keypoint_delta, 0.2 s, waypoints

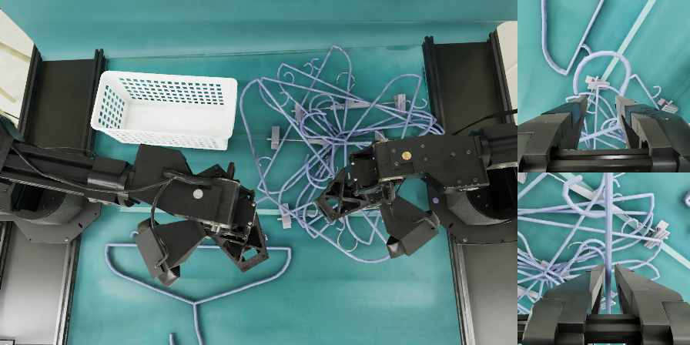R 154 615 123, 0 100 1, -82 1 -58, 3. L -45 566 64, -2 100 1, -48 -2 88, 23. Camera 799, -1 97 26, 100 1 0

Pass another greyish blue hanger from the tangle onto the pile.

R490497494495501496503500500 L506496511501501504504500495
